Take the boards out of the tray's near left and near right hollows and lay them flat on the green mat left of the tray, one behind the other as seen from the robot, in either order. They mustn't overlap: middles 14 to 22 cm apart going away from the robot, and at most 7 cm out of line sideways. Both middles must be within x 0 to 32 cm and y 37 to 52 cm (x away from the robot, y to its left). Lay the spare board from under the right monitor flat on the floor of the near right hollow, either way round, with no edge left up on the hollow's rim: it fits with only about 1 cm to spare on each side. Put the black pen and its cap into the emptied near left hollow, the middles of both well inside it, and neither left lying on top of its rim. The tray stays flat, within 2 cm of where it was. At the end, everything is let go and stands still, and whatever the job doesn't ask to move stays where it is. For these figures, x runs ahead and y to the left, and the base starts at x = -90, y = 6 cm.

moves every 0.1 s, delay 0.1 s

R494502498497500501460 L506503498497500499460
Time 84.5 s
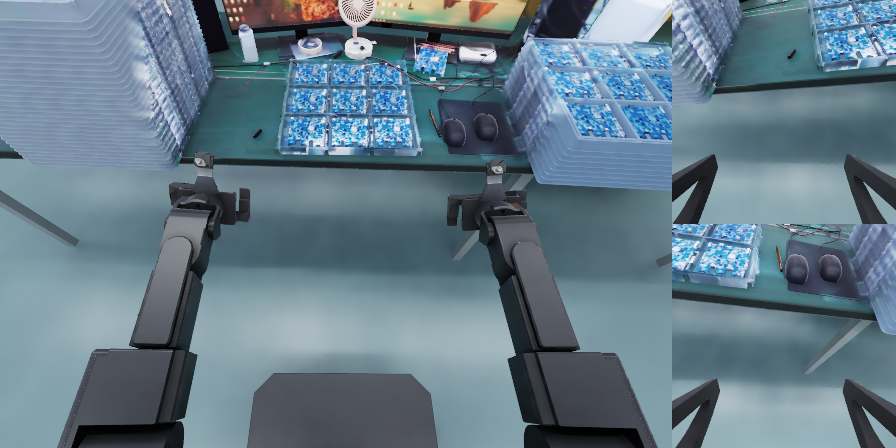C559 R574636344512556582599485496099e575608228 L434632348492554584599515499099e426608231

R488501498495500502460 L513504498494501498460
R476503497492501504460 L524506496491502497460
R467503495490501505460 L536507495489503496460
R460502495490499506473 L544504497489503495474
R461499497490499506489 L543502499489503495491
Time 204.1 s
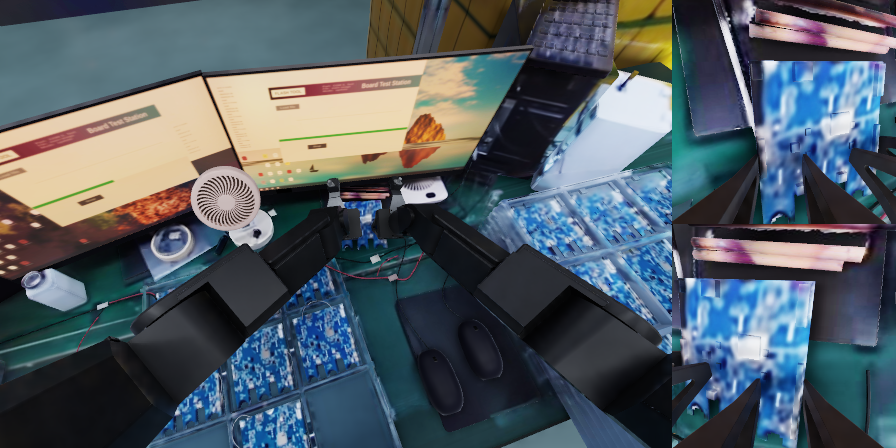C559 R524667344467587537594528519032e579594266 L504666343526587542596473497032e443597272

R489485498 L513484498502503497500e496498502
R489482496501498502500 L512482497502503498500
R489479495502498503500 L512479496503504499500
R489477495502498503500 L512477496503503499500
R489479490501498503500 L513477492502504498500
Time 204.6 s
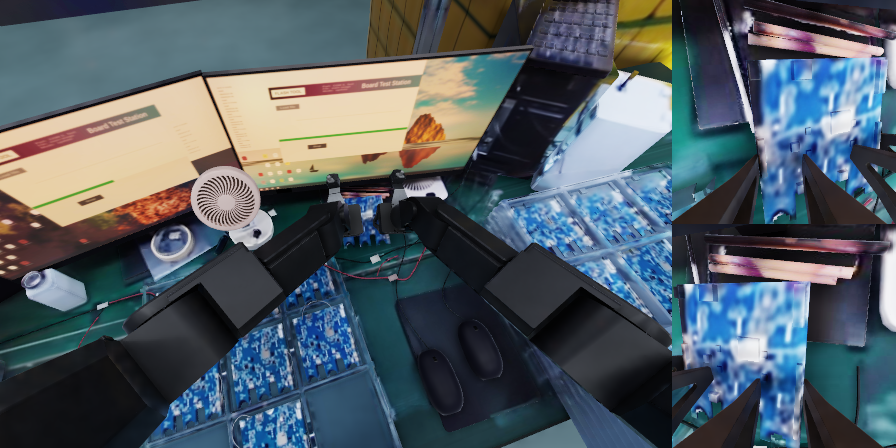C559 R525660344467587537594528518032e582594265 L505661342526587541596472499032e440597272

R489479487502498503500 L513477489502504498500
R489479484502498503500 L513477486503504498500
R490479483501497503500 L514478483503504498500
R489480484501497503500 L514480481502504498500
R490479485502498502500 L514480483502504498500
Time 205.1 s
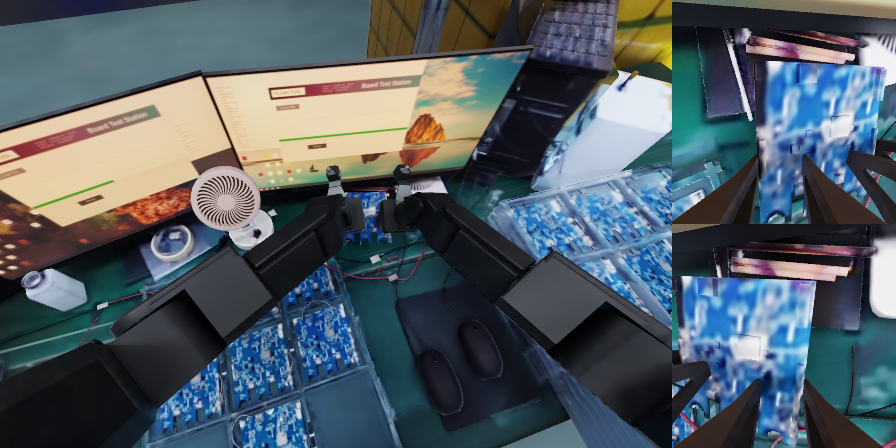C559 R525653339467587537594528518032e586594262 L505652339526587542596472498032e437597271

R489487488502498502500 L513488486502504499500
R489495491502497503500 L514496488502504498500
R489499491500497503500 L513500489501504498500
R489498491500498502500 L512499489500504499500
R489497493500498503500e495506494 L512498491500504499500
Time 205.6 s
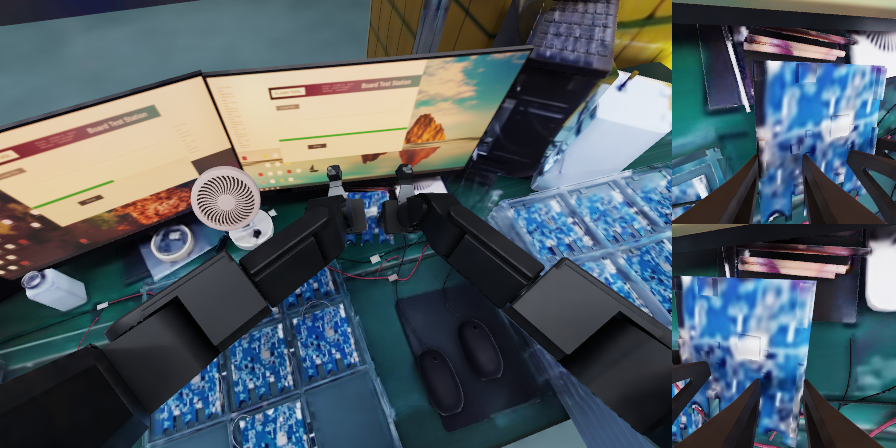C559 R525651338467586538594528518032e587594260 L505650338527586543596472498032e436598270

R488497494500498503500 L512497492501504498500
R487497494501498503500 L512497493501503499500
R486496495501498502500 L509498493
R487496495 L509498494
R487496496500498502500 L509498495
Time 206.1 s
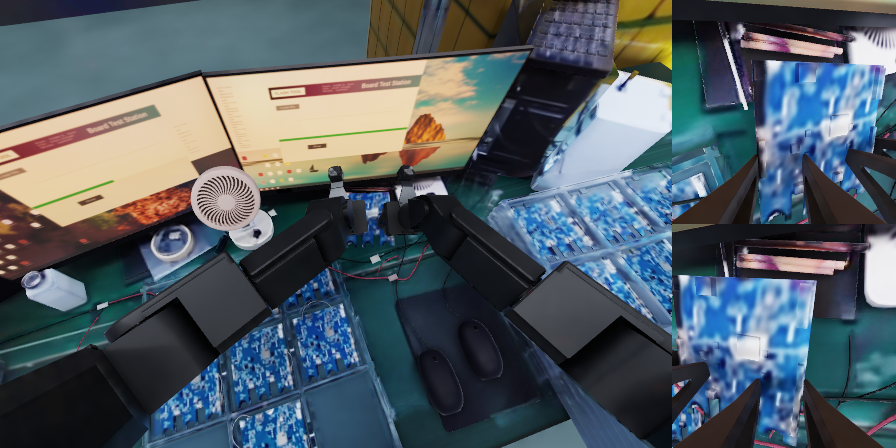C559 R526651337467586538594528518033e587595258 L506650337527586543596472497032e436598269

R487496497501497502500 L510498495
R487496497501497502500 L509498495
R487496496500497502500 L509498495
R487496496500498502500 L509498495
R487496497501498502500 L509498495
R487496497501498502500 L510498495500503498500
R487496496500497502500 L509498495500503498500
R487496496500497502500 L508498495
R487496497501497502500 L508498495
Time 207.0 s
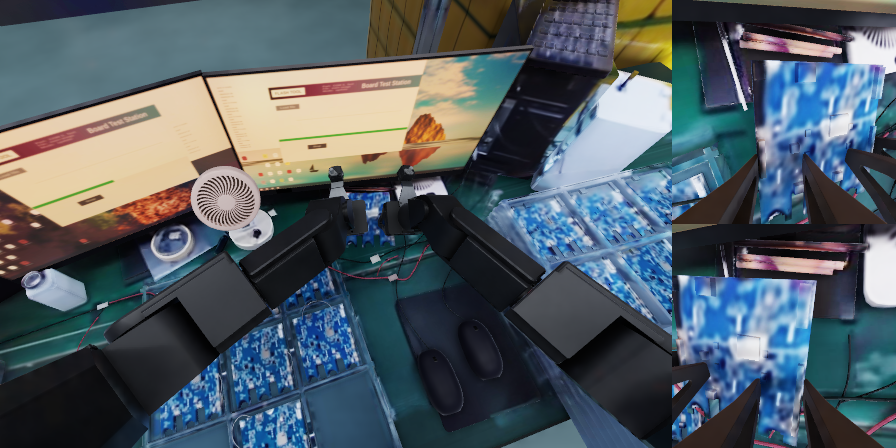C559 R526651337467586538594528518033e587595258 L506649337527586543596472496033e436598269

R487496497501498502500 L509498495
R487496497501498502500 L509498495 B497499502
R487496496500497502500 L509498495 B492498503
R487497496500497502500 L509498495 B487498504
R487496497501498502500 L509498495 B482497504
R487496497501498502500 L509498495 B480497505
R487496496500497502500 L509498495 B479498505
R487497496500497502500 L509498495 B479498505
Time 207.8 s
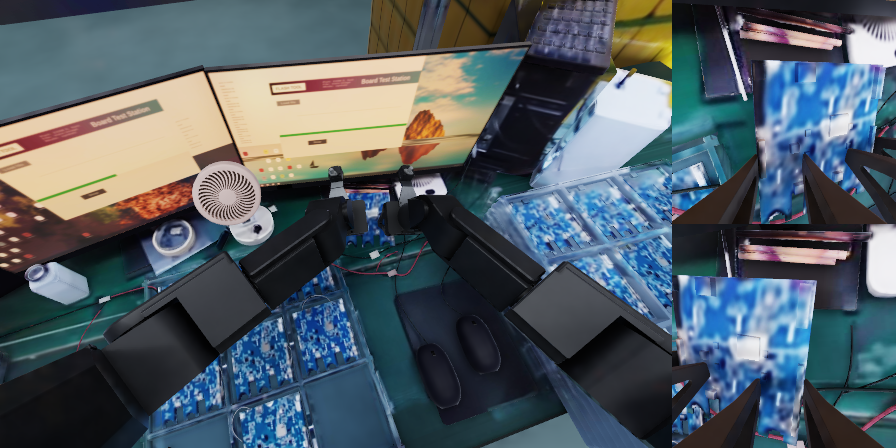C559 R526651337467586538594528518033e587595258 L506649337527586543596472496033e436598269

R487496497501498502500 L509498495 B479499505
R487496497501498502500 L509498495 B479499505
R487496496500497502500 L509498495 B479499506
R487497496500497502500 L509498495 B479499506
R487496497501498502500 L509498495 B479498506
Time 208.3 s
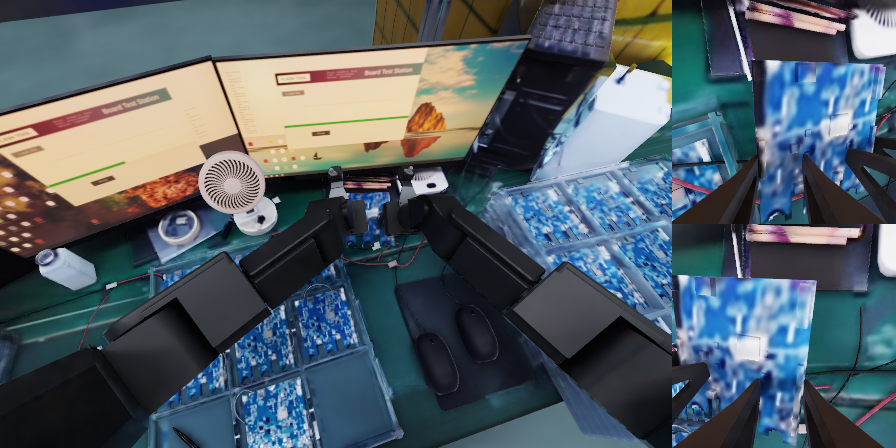C559 R526651337467586538594528518033e587595258 L506649337527586543596472496033e436598269

R487496497501498502500 L509498495 B479498505
R487496496500497502500 L509498495 B479498505
R487497496500497502500 L509498495 B479499505
R487496497501498502500 L509498495 B479499505
R487496497501497502500 L509498495 B479499505
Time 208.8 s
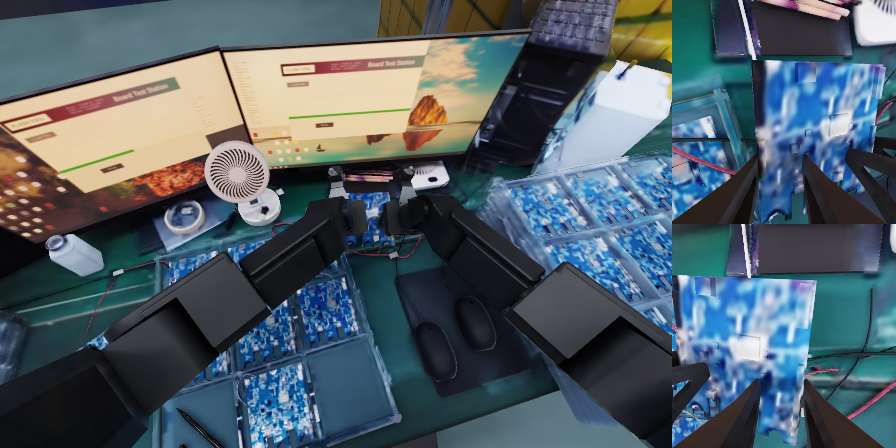C559 R526651337467586538594528518033e587595258 L506649337527586543596472496033e436598269

R487496496500497502500 L509498495 B479499505
R487497496500497502500 L509498495 B479498506
R487496497501498502500 L509498495 B479498505
R487496497501498502500 L509498495 B479498506
R487496496500497502500 L509498496 B479499506
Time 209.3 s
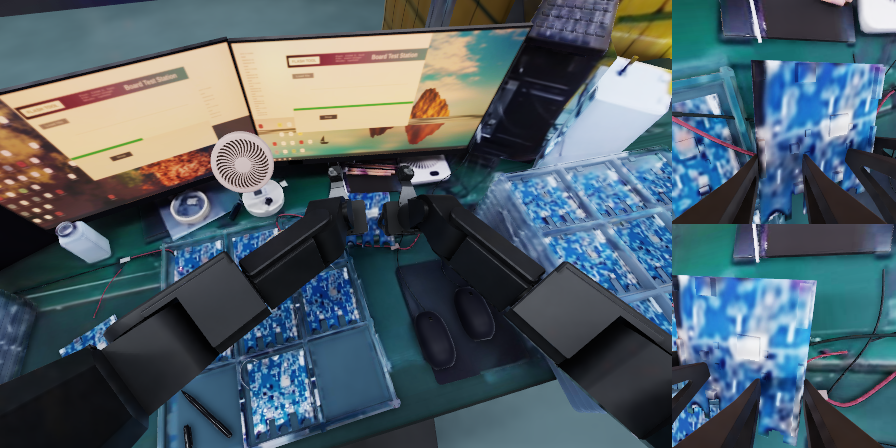C559 R526651337467586538594528518033e587595258 L506649337527586543596472496033e436598269

R487497496500497502500 L509498495 B479499505
R487496497501498502500 L509498495 B479499505
R487496497501498502500 L509498495 B479499505
R487496496500497502500 L509498495 B479499505
R487496496500497502500 L509498495 B479499505
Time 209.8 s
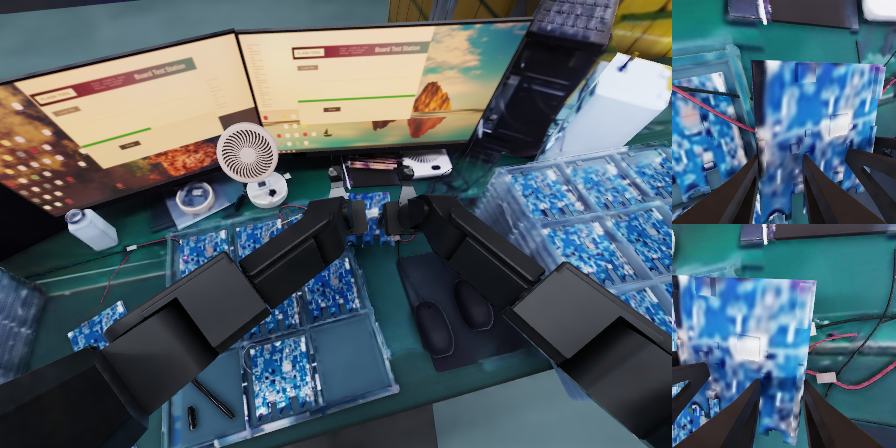C559 R526651337467586538594528518033e587595258 L506649337527586543596472496033e436598269

R487496497501497502500 L509498495 B479499505
R487496497501497502500 L509498495 B479498506
R487496496500497502500 L509498495 B479498506
R487496496500498502500 L509498495 B480498505
R488496497501498502500 L509498495 B480499505
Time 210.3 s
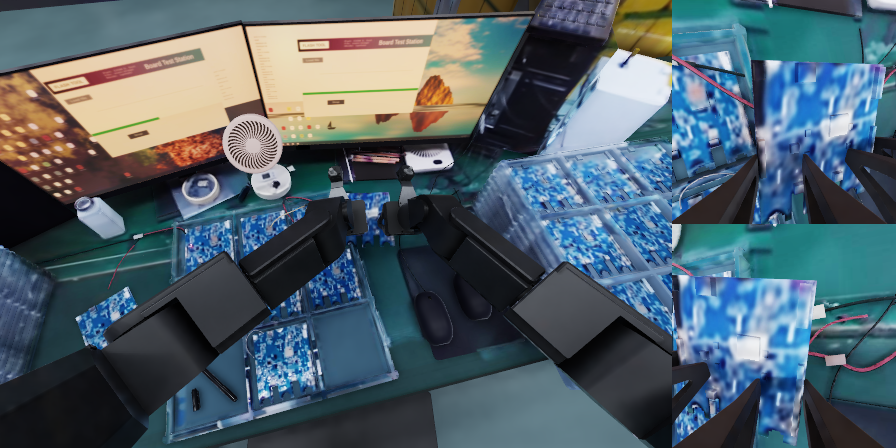C559 R526651337467586538594528518033e587595258 L506649337527586543596472496033e436598269

R487496497501497502500 L509498495 B480499505
R487496496500497502500 L509498495 B479499505
R487496496501497502500 L509498495 B479499506
R488496497501498502500 L509498495 B479499506
R488497496500497502500 L509498495 B479499505
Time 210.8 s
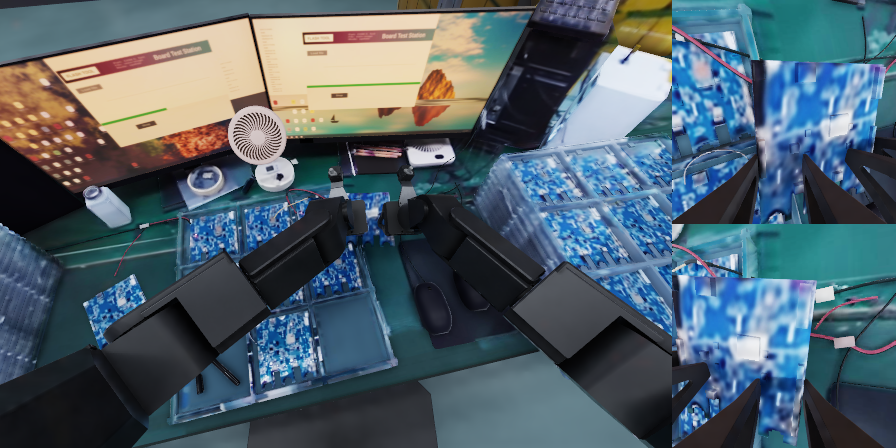C559 R526651337467586538594528518033e587595258 L506649337527586543596472496033e436598269

R487497496500497502500 L509498495 B479499505
R487496497501497502500 L509498495 B479498505
R488496497501498502500 L509498495 B479498505
R488497496500498502500 L509498495 B479498506
R488497496500497502500 L509498495 B479499505
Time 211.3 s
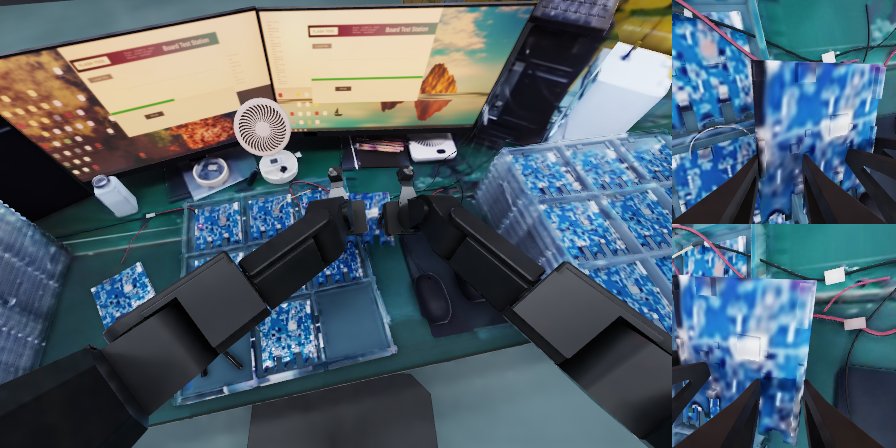C559 R525651337467586538594528518033e587595258 L506650337527586543596472496033e436598269

R488497496500497502500 L509498495 B479499505
R488497497500498502500 L509498495 B479499506
R488496497501498502500 L509498495 B479499506
R488496497501498502500 L509498495 B479499505
R488497496500497502500 L509498495 B479499505
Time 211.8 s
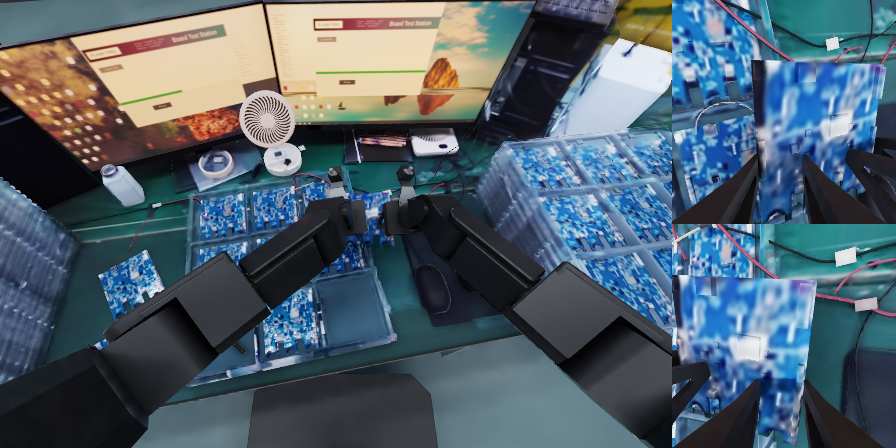C559 R525651337467586538594528518033e587595258 L506650337527586543596472496033e436598269

R488497496500497502500 L509498495 B479499505
R488497496500498502500 L509498495 B479499505
R488497497500498502500 L509498495 B479499505
R488496497501498502500 L509498495 B479498506
R488496497501498502500 L509498495 B479498506
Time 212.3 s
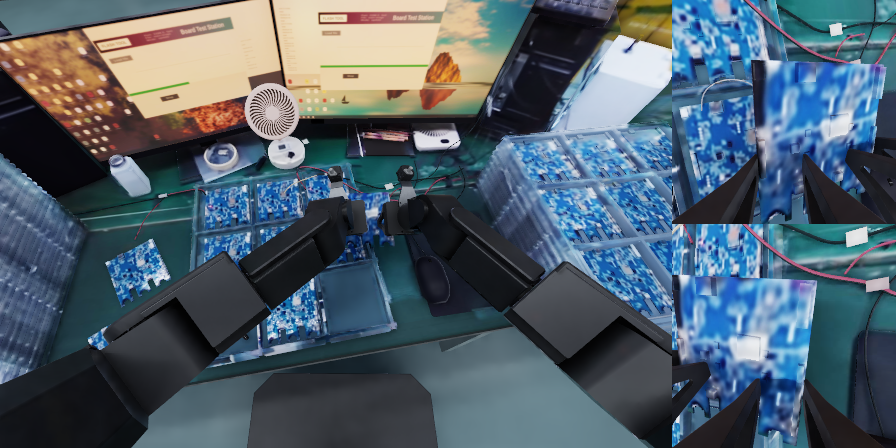C559 R525651337467586538594528518033e587595258 L506650337527586543596472496033e436598269

R488497496500497502500 L509498495 B479498506
R488497496500497502500 L509498495 B479499505
R488497496500498502500 L509498495 B479499505
R488497497500498502500 L509498495 B479499505
R488496497501498502500 L509498495 B480499505
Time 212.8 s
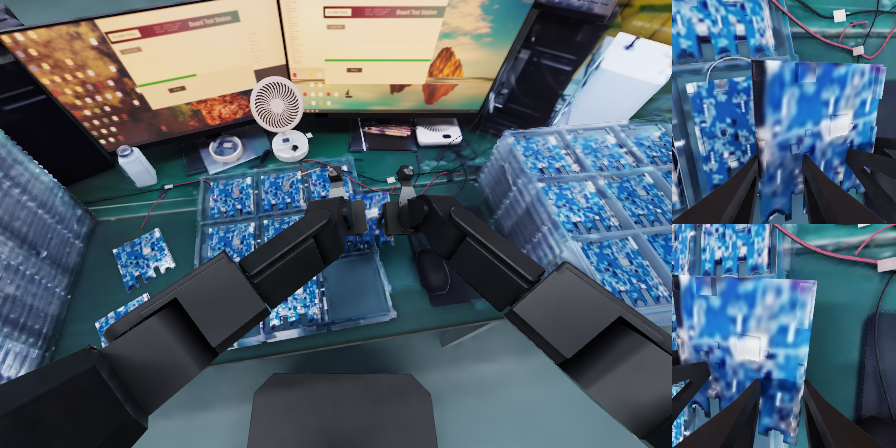C559 R525651337467586538594528518033e587595258 L506650337527586543596472496033e436598269

R488496497501498502500 L509498495 B480499505
R488497496500497502500 L509498495 B480499506
R488497496500498502500 L510498495 B479499506
R488497496500498502500 L509498495 B479499506
R488496496500498502500 L509498495 B479499505
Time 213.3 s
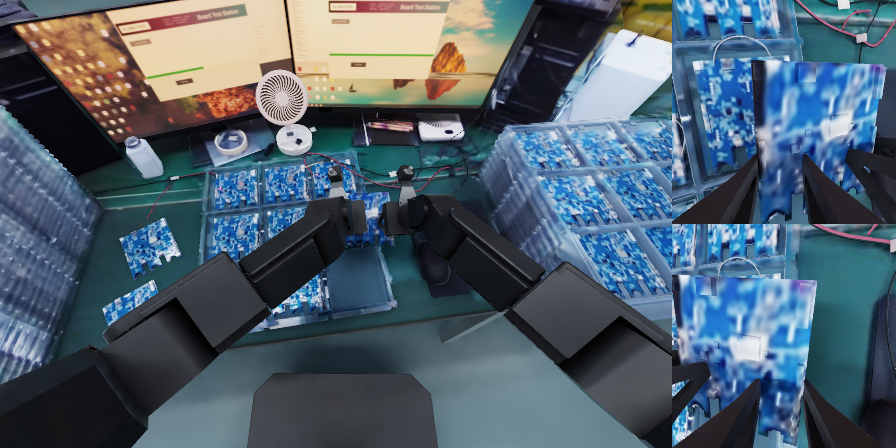C559 R525651337467586538594528518033e587595258 L506650337527586543596472496033e436598269

R488496497501498502500 L509498495 B479499505
R487496497501497502500 L509498495 B479499505
R488497496500497502500 L509498495 B479499505
R488497496500497502500 L509498495 B479499505
R488497497500498502500 L509498495 B479499505
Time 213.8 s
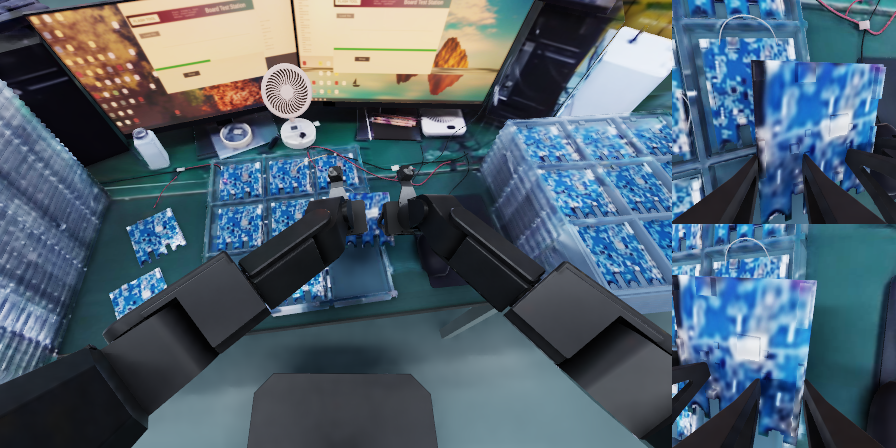C559 R525651337467586538594528518033e587595258 L506649337527586543596472496033e436598269

R488497497501498502500 L509498495 B479498505
R488496497501498502500 L509498495 B479498506
R488497496500497502500 L509498495 B479498506
R488497496500497502500 L509498495 B479499506
R488497496500498502500 L509498495 B479499505
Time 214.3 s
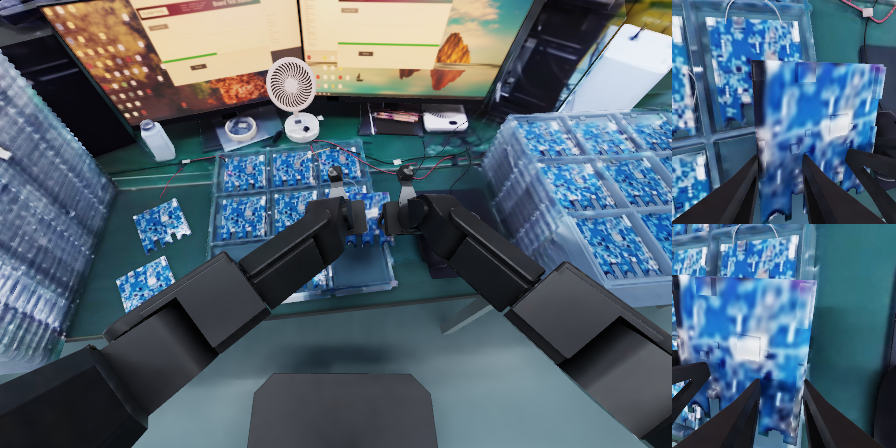C559 R525651337467586538594528518033e587595258 L505649337527586543596472496033e436598269

R488497497500498502500 L510498495 B479499505
R488497497501498502500 L510498495 B480499505
R488497497501498502500 L510498495 B480499505
R488497496500498502500 L510498495 B480499505
R488497496500498502500 L510498495 B479499506
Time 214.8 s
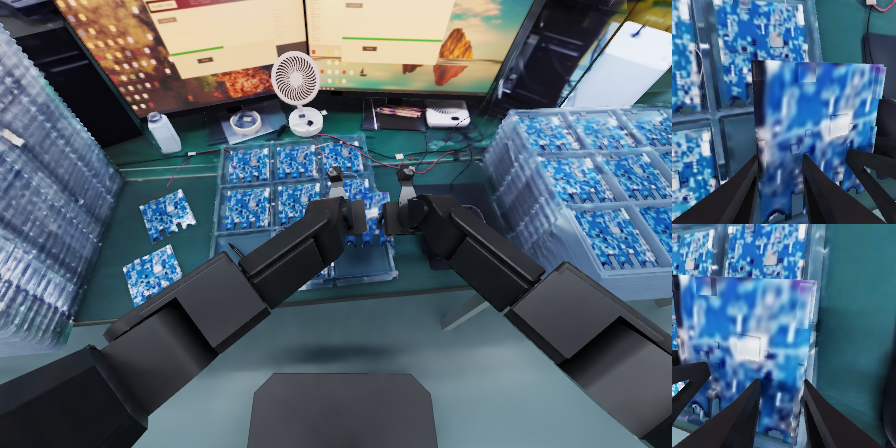C559 R525651337467586538594528518033e587595258 L505649337527586543596472496033e436598269

R488497496500498502500 L510498495 B479499506
R488497496500498502500 L510498495 B479499505
R488497497500498502500 L510498495 B479499505
R488497497500498502500 L510498495 B484499504
R488496497501498502500 L510498495 B489500502
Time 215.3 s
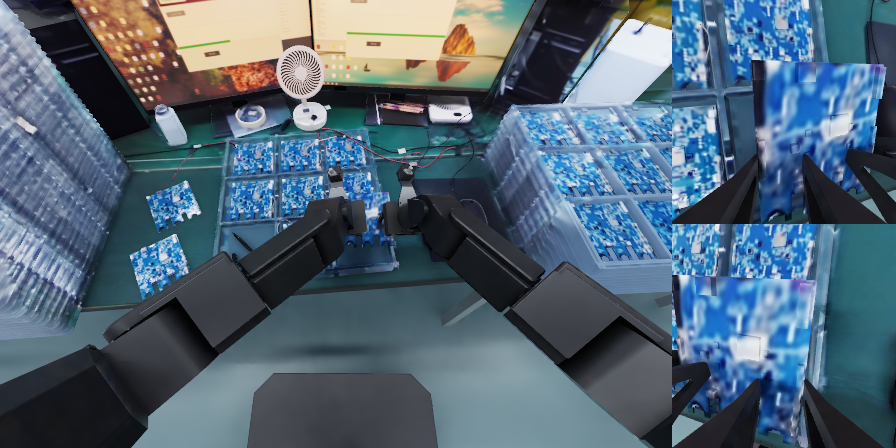C559 R525651337467586538594528518033e587595259 L505649337527586543596472496033e436598270

R488497497501498502500 L509498495 B494500501
R488497496500497502500 L510498495
R488497496500497502500 L510498496
R488497497500498502500 L510498495
R487501495497497502500 L508502494497501498500
R485505494493496501500 L507506492493500498500
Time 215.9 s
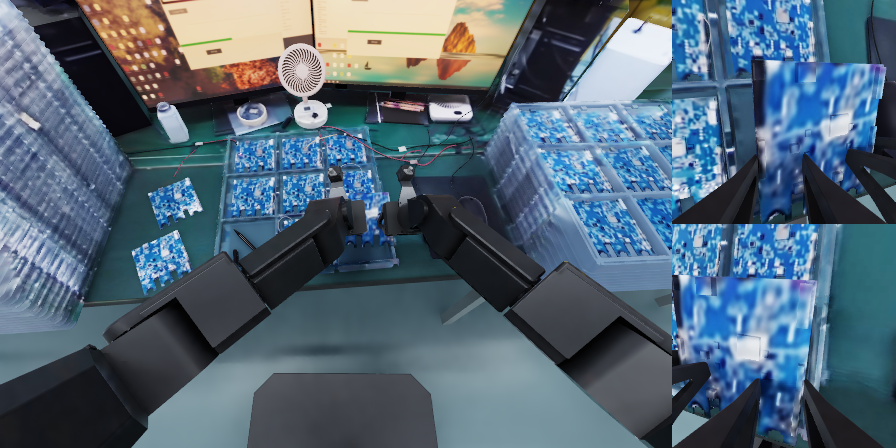C559 R525651336467587537594528518033e587595259 L505650336527587542596472496033e436598269

R484508495490496500500 L505511492490499497500
R483509496489496500500 L504511496489498496500
R484509499491496500500 L506512496490499496500
R486508500493497500500 L507510499492499496500
R487505501495498501500 L509505500494499497500
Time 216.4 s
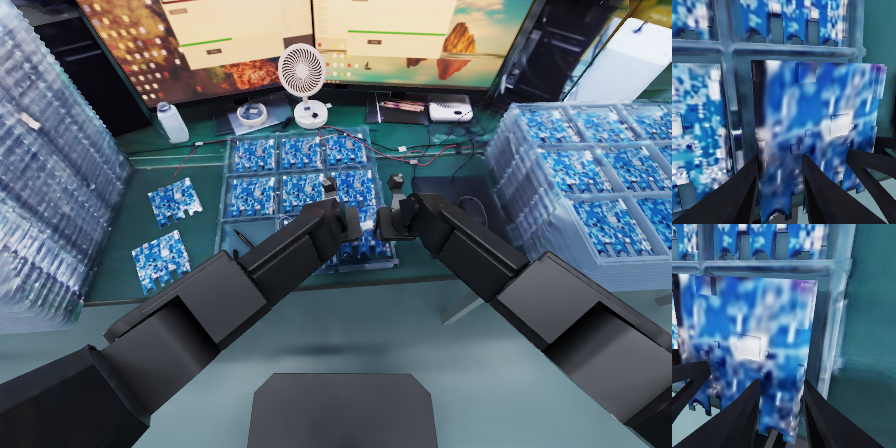C559 R523659333468593519594530516033e583595263 L503658332529592526595469504033e436598269

R489503502 L510503502498500498500
R490503503 L512501503
R490503502 L512502502
R490503501 L512503502
R490503502 L512503501
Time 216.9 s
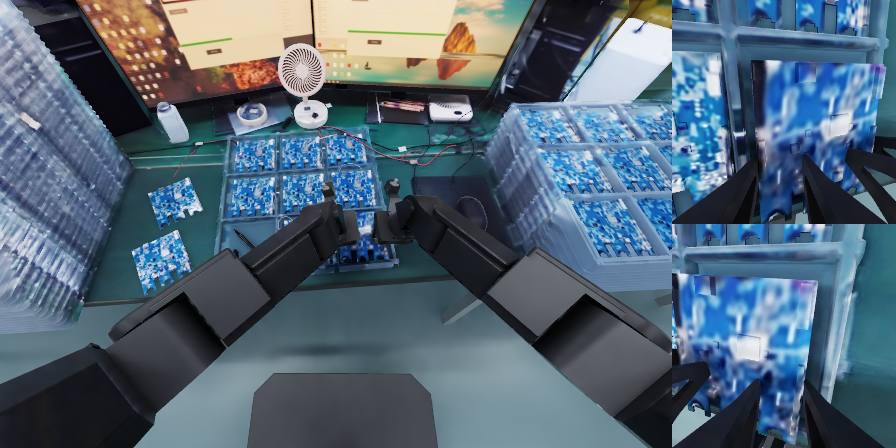C559 R523662332468593517594530515033e581595264 L503662332528593525595470505033e437598270

R489502502 L511502501
R489498502 L511499500
R489495502 L512497500
R490494502 L512496501499500497500
R490494502 L512496500499500497500
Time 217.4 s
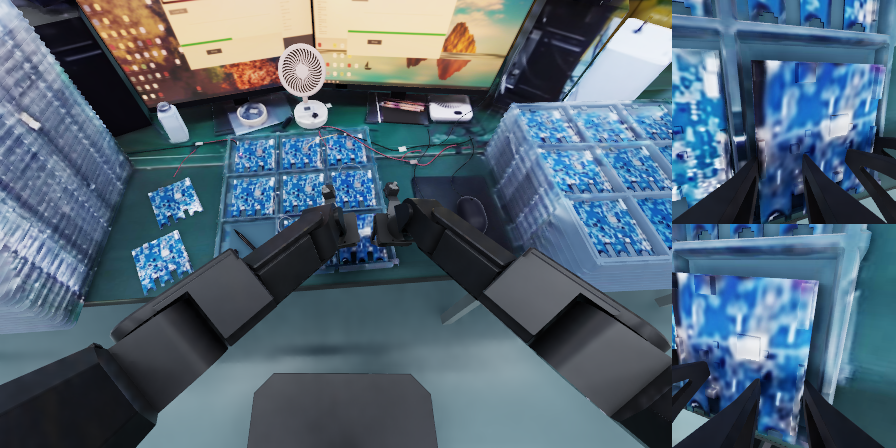C559 R522664332468593516594530515033e581595264 L503663332528593524595470505033e438598270

R490494502 L513495501
R490494503 L512495501
R490495502 L512495501
R490496500 L511495501
R491497500 L511495501
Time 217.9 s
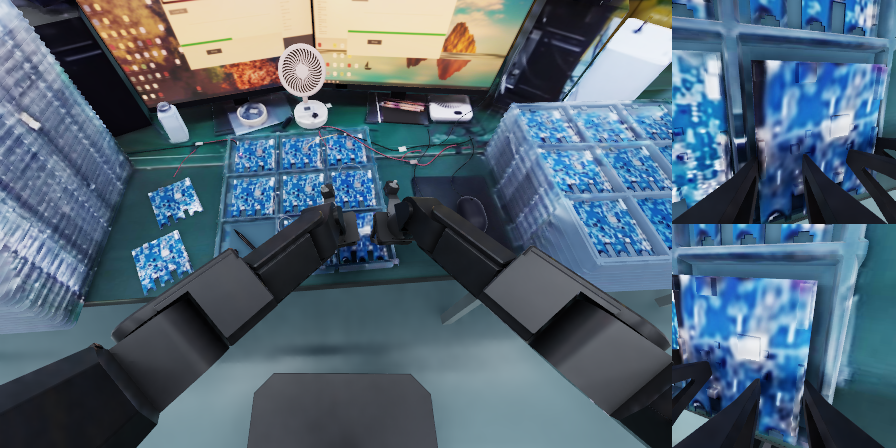C559 R522664333468593517594530516033e580594265 L503663333528593524595469506033e438598270

R491497500 L512495501
R491497500 L511495501
R491497500 L512495501
R490496500 L511495501
R490496500 L511495501
R491496500 L511495501
R490496500 L511495501
R491496500 L511495501
R491495503500498500500 L512494504500501497500
R491495507499498500500 L513494507499501496500
R491497507 L512495508499501497500
R492499504 L512497506
R492504499 L513500501
R492505498 L513501500
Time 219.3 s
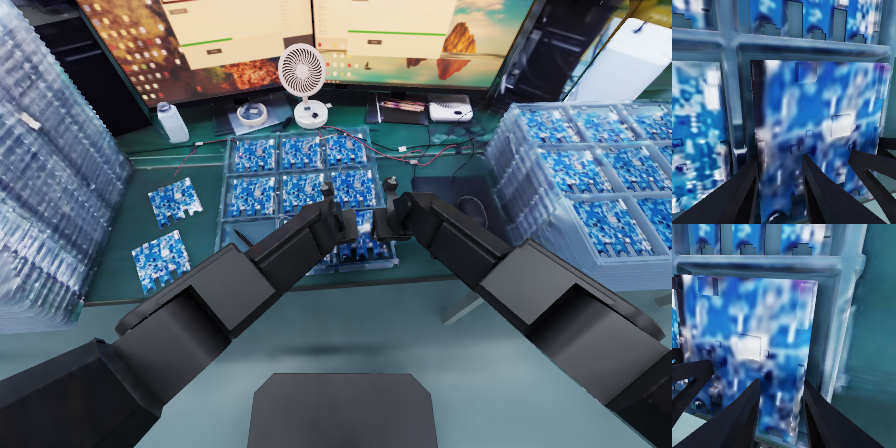C559 R522664335469594516594529516033e579594267 L503664334529593523595469506033e439597271

R491505498 L512501500500500497500
R492504498 L513500500500500497500
R492503498 L513500499500501497500
R492503498 L513500498500501497500
R491502498 L512500498
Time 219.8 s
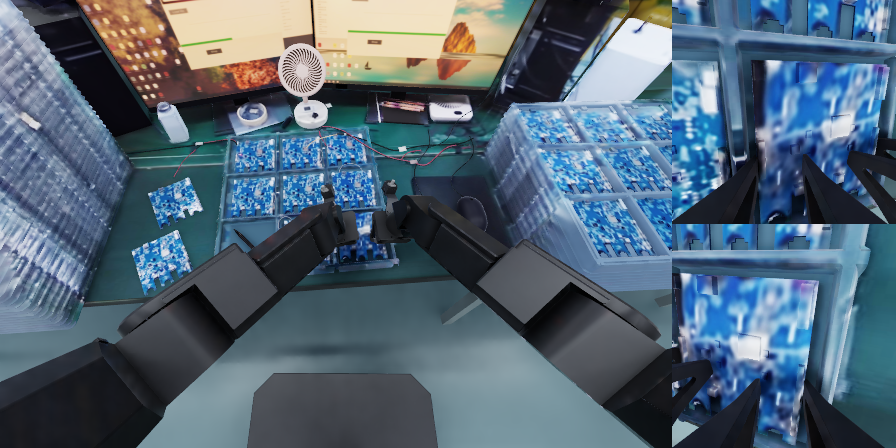C559 R523666335469594516594529516033e579594267 L503666335529593524595468506033e440597271

R491503498 L512500498
R491502497 L512499498
R491502497 L512499497
R491502497 L512499498
R491502497 L512499498
R491502496 L512499497
R491502497 L512499497
R491501497 L512499497
R492502497 L512499497
R491502497 L512499497
R491502496 L512499498
R491502496 L512499498
R491502496 L512499497
R491502496 L512499497
R491502496 L512499497
R491502497 L512499497
R496502497 L507500497
R501503497 L503500497
R505503498 L498500497
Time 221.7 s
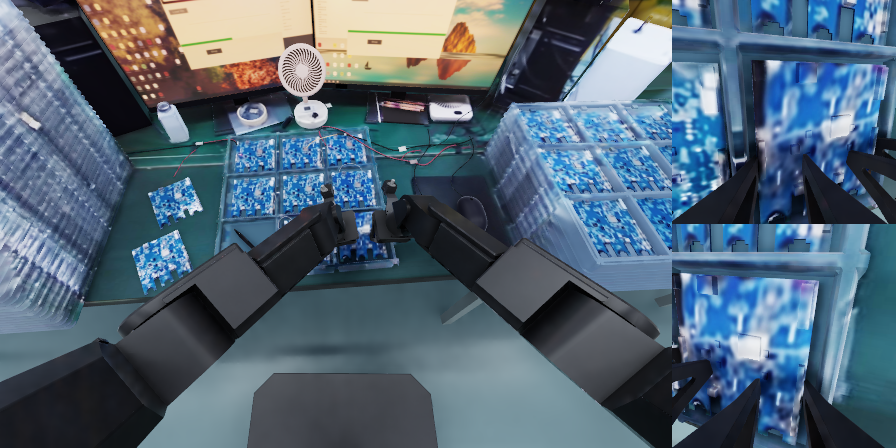C559 R522666336468593515594529517033e579594268 L503666335530592524594468507033e439597271

R509504498 L494500497
R513505498 L491501496
R517506499 L489502496
R519505500 L489503497
R520505500499502498500 L488504497
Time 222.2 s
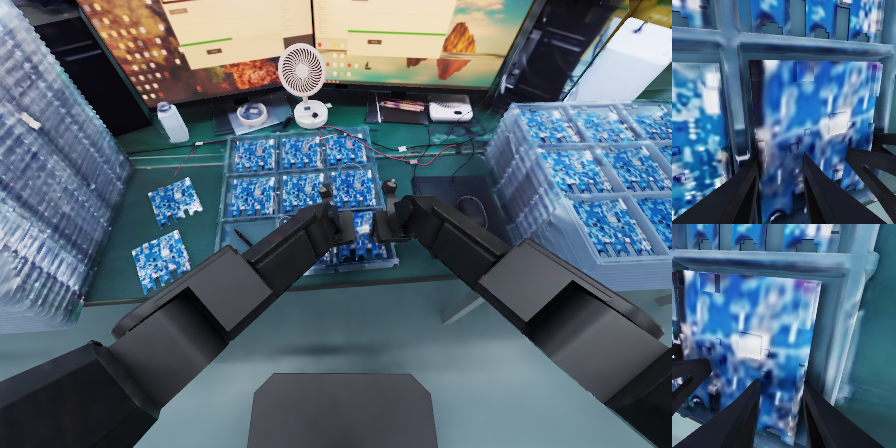C559 R522666335465593515593532520033e579593268 L502665335532591524594466504033e438598270

R521504500499503497500 L487503497
R522503501499503497500 L486501497
R522500501499502498500 L486499497
R522497501 L486498498
R521492502500503498500 L484495499
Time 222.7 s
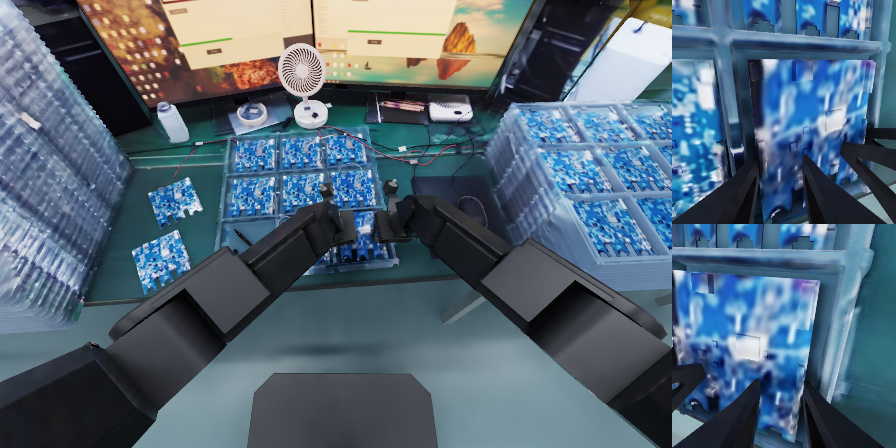C559 R523665335465593514593532520033e581593267 L503663334534591524593464503033e436598270

R522489503501503498500 L483492498
R521484503501502498500 L483487499
R523481503500503498500 L483484500
R524482497501503498500 L482485494
R526484491501503497500 L479486489
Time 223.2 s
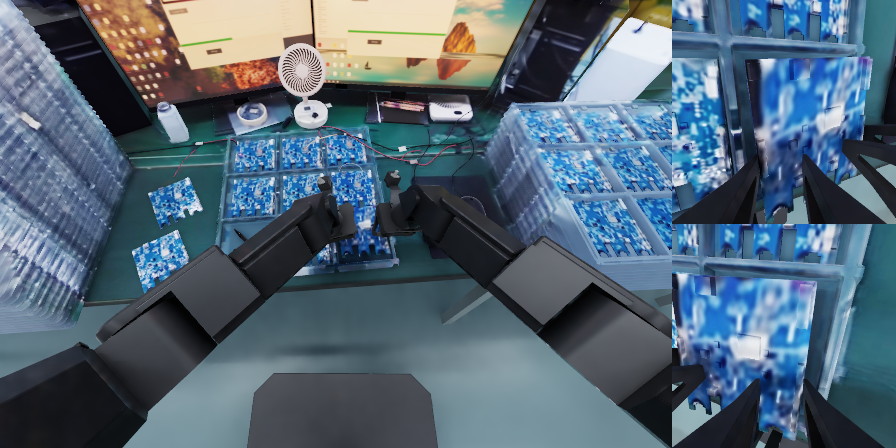C559 R523655335464592515592532521033e585592265 L502654333536591523593463505032e432597269

R528483479500503497500 L477484478
R530481471499503497500 L476482470499499503500
R529481475501502497500 L480482474
R526483484502502498500 L483484481
R522492493501502498500 L485494490e488502489
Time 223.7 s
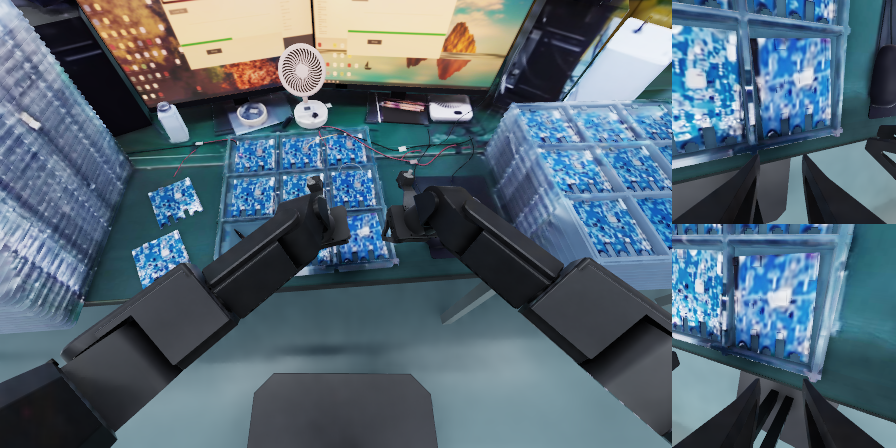C559 R526645324464592515592533521033e592592259 L498643323535591523593463505032e425598264

R521501498500503497500 L485503495e492502491
R522505500499504496500e506501492 L485509497499498503500
R522506500499504496500 L486507500499498502500
R520506500499504497500 L486506501499498502500
R518506499499503497500 L485506501499497503500
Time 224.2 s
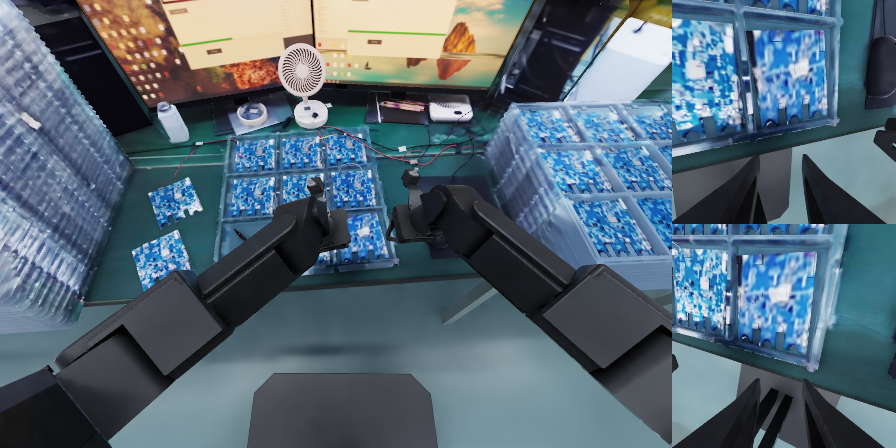C559 R528643324465592515592532520033e594592256 L498642321536591523593463503032e424598263

R515505500500502498500 L486507500499498503500
R513504501 L490505500
R508503500 L495503499
R503501500 L498501500
R502501500
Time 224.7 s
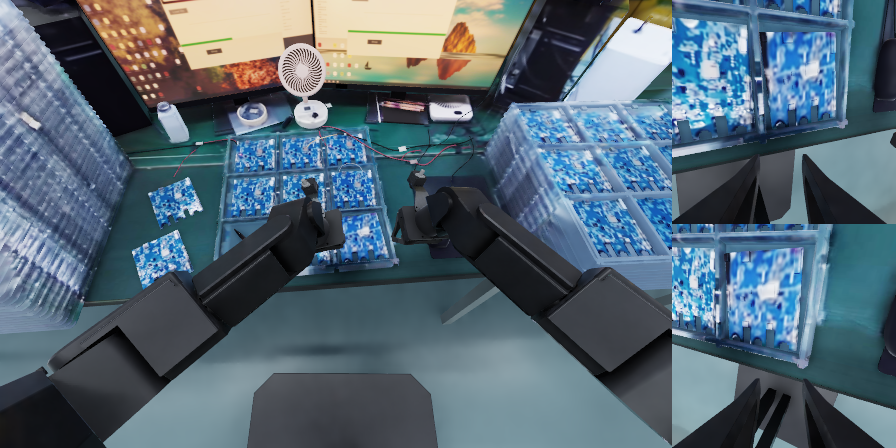C559 R531644323466593516593531519033e595592255 L495644321533592523593465504032e423598262

R502501500
R502501500
R502501500
hold
hold
hold
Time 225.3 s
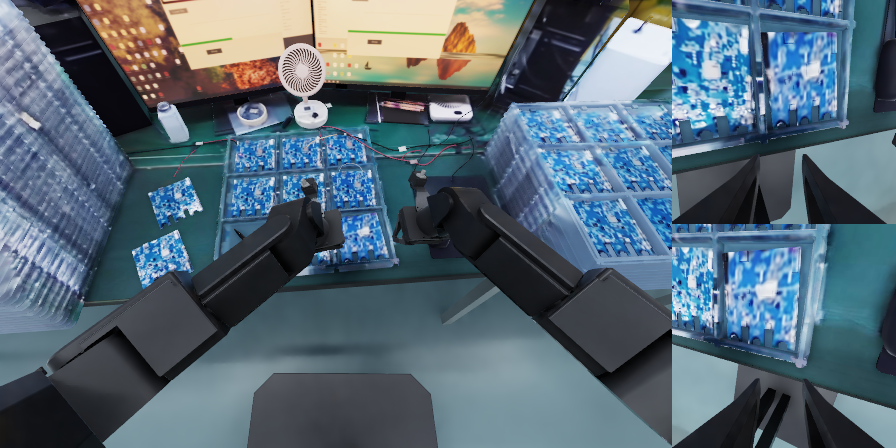C559 R532644323466593516593531518033e595592255 L495644321533592523594465504032e423598262

hold
hold
hold
hold
hold
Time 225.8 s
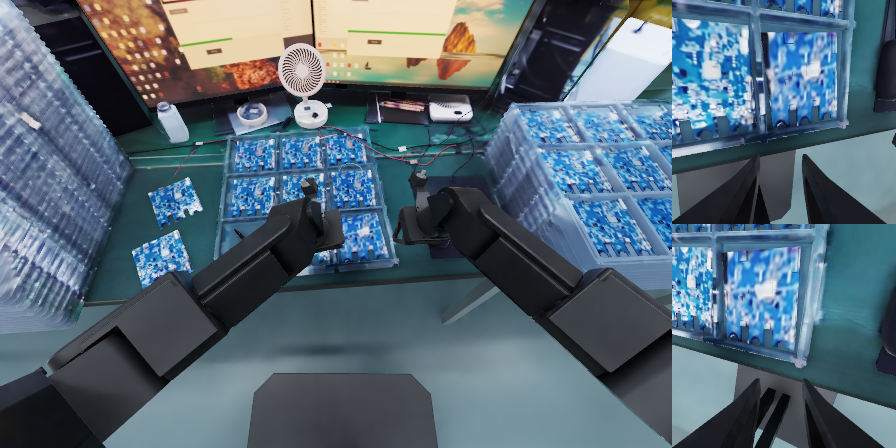C559 R532644323466593516593531518033e595592255 L495644321533592523594465504032e423598262

hold
hold
hold
hold
hold
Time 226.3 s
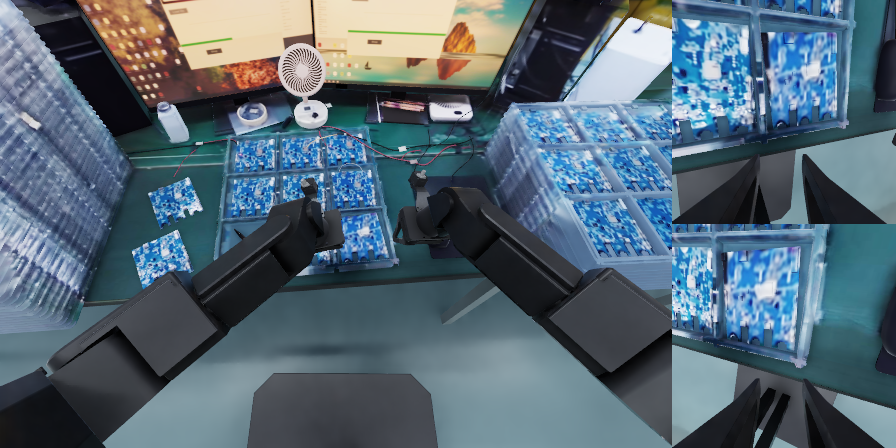C559 R532644323466593516593531518033e595592255 L495644321533592523594465504032e423598262

done
